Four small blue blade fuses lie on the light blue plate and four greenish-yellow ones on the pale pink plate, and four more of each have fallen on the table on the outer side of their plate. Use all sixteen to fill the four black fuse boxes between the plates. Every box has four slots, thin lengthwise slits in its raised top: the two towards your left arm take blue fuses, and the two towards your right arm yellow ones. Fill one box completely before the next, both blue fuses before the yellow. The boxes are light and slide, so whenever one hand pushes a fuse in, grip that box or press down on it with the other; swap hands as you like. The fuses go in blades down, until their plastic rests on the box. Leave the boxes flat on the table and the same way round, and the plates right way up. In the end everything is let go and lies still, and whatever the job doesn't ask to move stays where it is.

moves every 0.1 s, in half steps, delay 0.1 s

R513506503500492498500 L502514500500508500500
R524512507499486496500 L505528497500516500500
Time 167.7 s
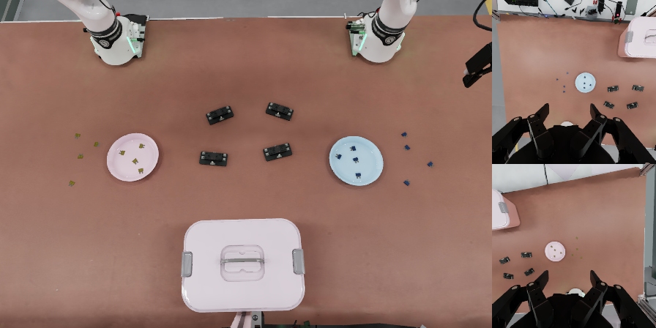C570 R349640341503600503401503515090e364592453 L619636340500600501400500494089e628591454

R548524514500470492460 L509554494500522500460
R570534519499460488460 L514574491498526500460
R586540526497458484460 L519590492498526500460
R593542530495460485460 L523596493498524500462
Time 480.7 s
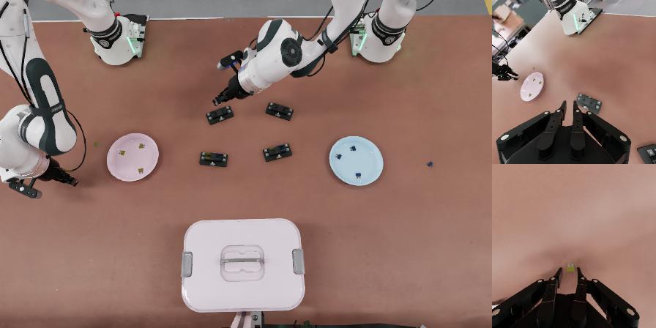C570 R342758330501600501408500540035e373614412 L472726389439579512562537569018e596610425

R490522484498494502500
R492518481498494502500
R492516481
R492514481
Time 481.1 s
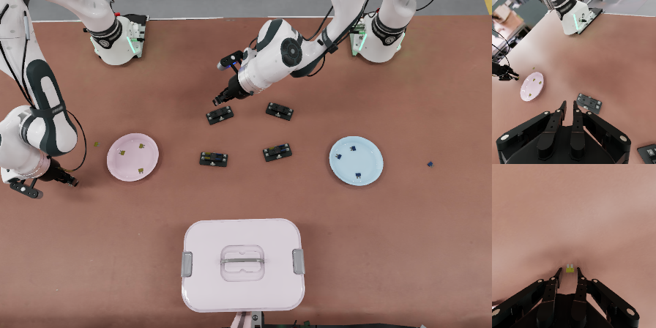C570 R342760330501600501408500539035e373615411 L472726389439579512562537569018e596610425

R492514481
R492514481
R492514481
R492512483
R493510487
R494506493
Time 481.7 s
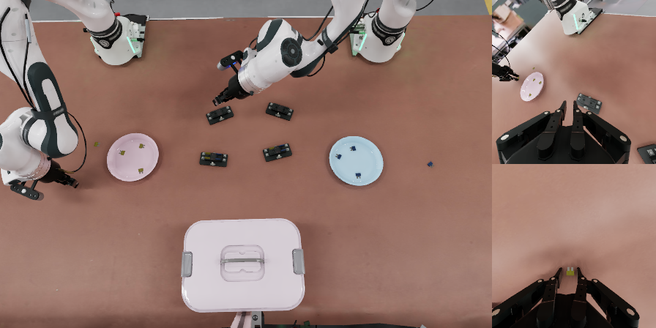C570 R341761329500600500407500537035e373616410 L472726389439579512562537569018e596610425

R497502497
hold
hold
R500500498500500500465
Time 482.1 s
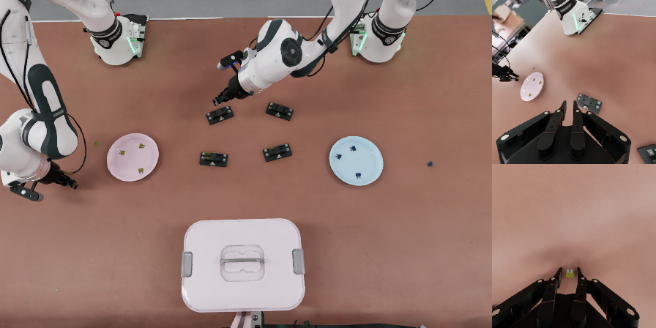C570 R341761328500600500407500537035e373616410 L472726389439579512562537569018e596610425

R500498498500500500465
R500500498500500500466
R498502502500500500483
R498500502500500500484
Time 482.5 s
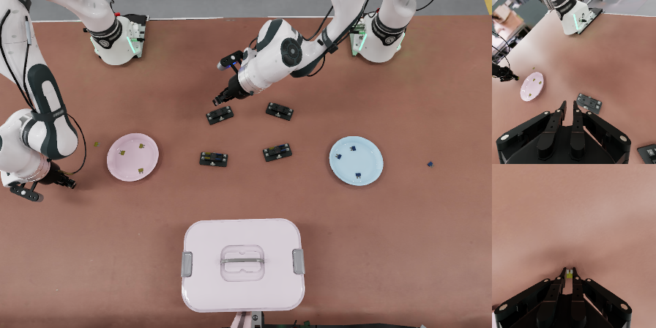C570 R341761328500600500407500537017e373616410 L472726389439579512562537569018e596610425

R498500502500500500484
R501488504500500500484
R501474506
R517452513505504495490
R531428518510506492490
R563408535517508486490
R586394546523512483490
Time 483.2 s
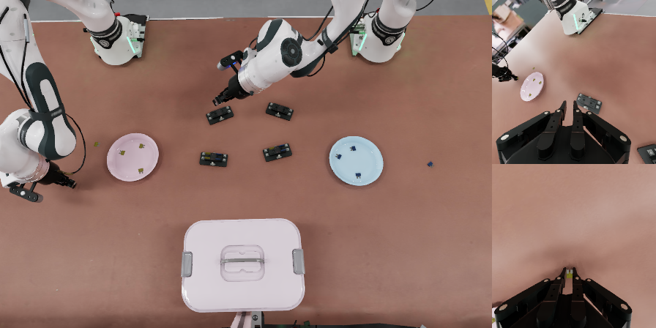C570 R344757328504600503407503538017e373614411 L472726389439579512562537569018e596610425

R597402556523512485490
R595416559522512487490
R589432560521510491490
R561454552518508496490
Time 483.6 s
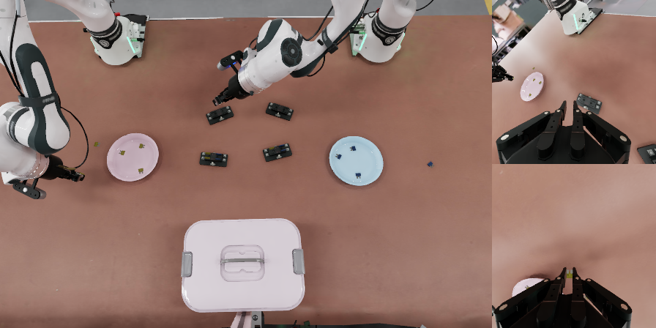C570 R359746332514598512410508542017e373610416 L472726389439579512562537569018e596610425

R563462553518508496490
R568464556517508494490
R581460560519510492490
R567460551515508495490
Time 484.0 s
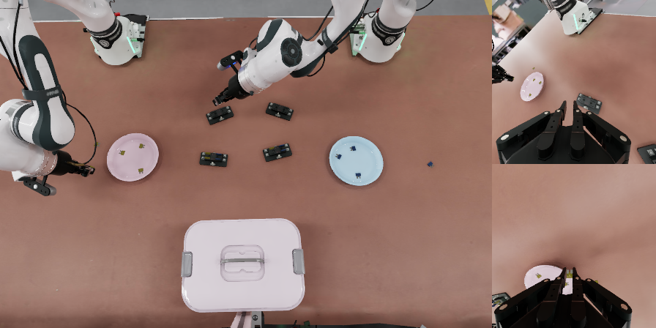C570 R367744336518597518411508544017e374608419 L472726389439579512562537569018e596610425

R573458551515510493490
R580460554517510492490
R591460559518512490490
R573464549515512493490
